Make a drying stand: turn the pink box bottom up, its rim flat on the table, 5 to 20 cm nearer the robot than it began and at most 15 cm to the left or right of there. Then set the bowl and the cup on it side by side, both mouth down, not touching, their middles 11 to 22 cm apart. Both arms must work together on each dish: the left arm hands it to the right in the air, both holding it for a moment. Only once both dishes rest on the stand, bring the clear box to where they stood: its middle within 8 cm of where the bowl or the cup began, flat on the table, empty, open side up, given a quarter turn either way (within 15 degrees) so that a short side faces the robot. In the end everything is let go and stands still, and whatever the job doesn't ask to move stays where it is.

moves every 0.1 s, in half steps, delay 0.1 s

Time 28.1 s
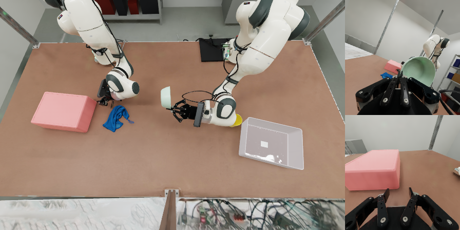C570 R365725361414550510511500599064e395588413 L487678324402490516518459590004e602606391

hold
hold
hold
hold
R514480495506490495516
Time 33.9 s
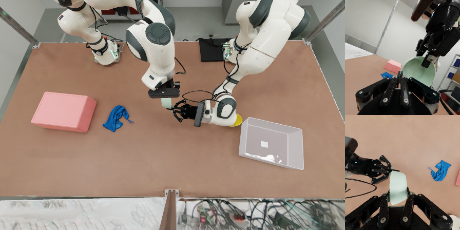C570 R487667336499600500400499496048e401588418 L488679324402491515518459590004e602606391

hold
hold
hold
hold
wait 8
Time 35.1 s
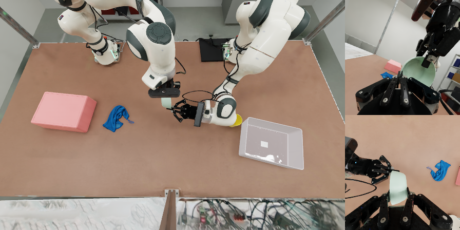C570 R487667336499600500400499497048e401588418 L488679324402491515518459590004e602606391

hold
L499500498502502499528
L499500498502502499528
L499498498500502500528
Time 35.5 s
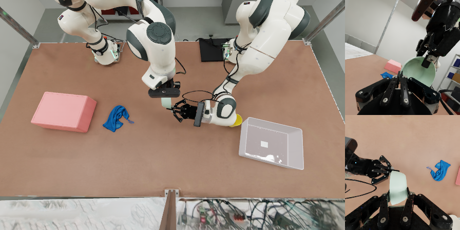C570 R487668336498600500400498498048e401588418 L487678324402491515518460590011e602606391

R500494497 L502502499502500499515
R501490494 L503506500
R501488494 L504508502
R499490496 L504508502
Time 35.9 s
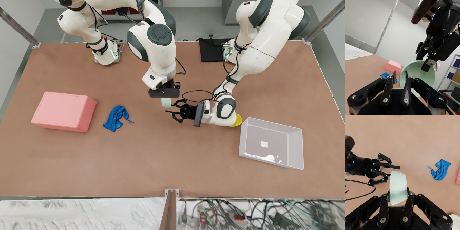C570 R487669336498600500400498498048e401588418 L487678324402490516518459590032e602606391

R499490496 L504508502
R499494496 L504508502
R499498496 L504506502
R499500496 L504506502
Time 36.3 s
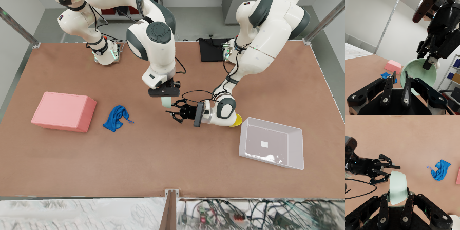C570 R487667336499600500400499498048e401588418 L487678323402491515518459589032e602606391

R499500496 L504504502
L530504497
L560504493
R473496498 L594506492502496489500
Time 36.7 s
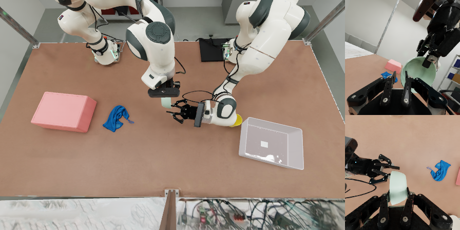C570 R487667336499600499400499497048e400587418 L489679323401492515517458589032e602605391

R444490499 L621504494505492476500
R409490498505502506490 L625496503508484461500
R380490503506506511490 L618488514512480449500
R348500507511514522490 L606482525513476440500
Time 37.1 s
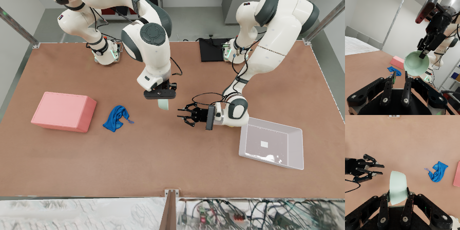C570 R481666333498600500400498497048e398586418 L504684318400502509507454589032e607600394

R326510508513520530490 L600480533515474436500
R313520508516524538490 L599486536514472435500
R311526505517528540490 L599492536514472435500
R312528503516530541490 L600496533515472436500
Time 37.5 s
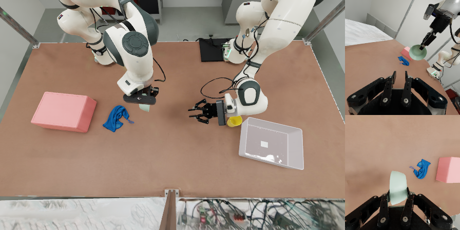C570 R456667331482598507402482504048e393583418 L520684318406534497479449584032e609585408

R316528501516532541490 L599498528516472438500
R317528500514532542490 L598498524514472439500
R319530499515532544490 L598498521514472439500
R322532496515532544490 L597498520514472442500
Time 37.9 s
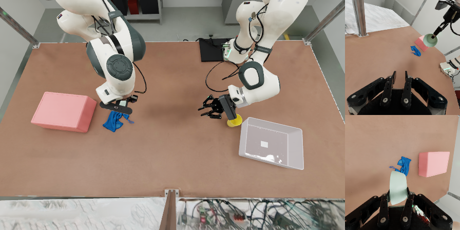C570 R427669329464591518409461515048e390584415 L535685320424564488450455574032e610576422

R324534495515532544490 L597498520514472442500
R325534494515530544490 L597500520514472442500
R326530491515530544490 L598500517514472442500
R327528490516530545490 L598506517512472443500
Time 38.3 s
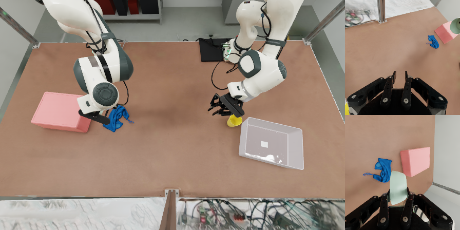C570 R398673328448580531422441522048e389587409 L550687321451586486428469562032e611573430

R329526489515532546490 L599514516512472443500
R331524485515532546490 L608544517512472443500
R333524481515530546490 L616568521517472442500
R332524479513530548490 L612584519518474447500
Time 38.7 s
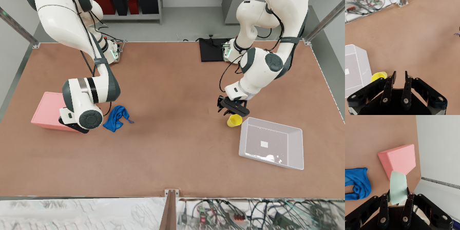C570 R370676326438564546441424526048e387594401 L566690321483597485413492548032e611572431

R332524479513530548490 L602594513516476451500
R343540491512526543490 L579584506513482460500
R351556502510524537490 L561568502510486467500
R389574519506516525490 L535540496509492478500
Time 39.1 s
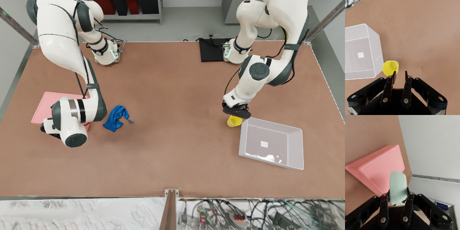C570 R343681325434546559462411526048e385604391 L582703324507599491408510537032e610574427

R421584532503508518490 L518516494505496486500
R454574529498502511490 L507500492504498492500
R473560530498500507490 L505494494502500493500
R486546525496500505490 L505494496502500493500
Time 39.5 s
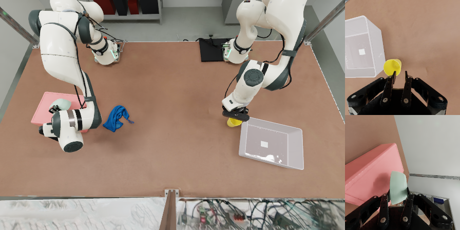C570 R330693328434539564470408525048e382611385 L584707324512599493407514535032e608576423

R492540519 L506496498504500495500
R495528514 L503498498
R498520511
R500514510
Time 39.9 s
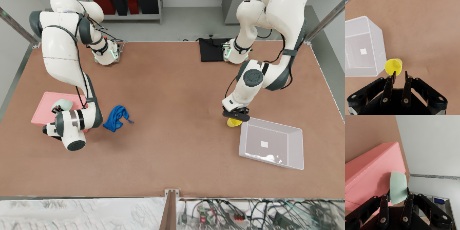C570 R329698329433538564471408524048e382612385 L585706324514599494408515535032e608576423

R500512510 L502504499
R500510510
R502506509
R502506509
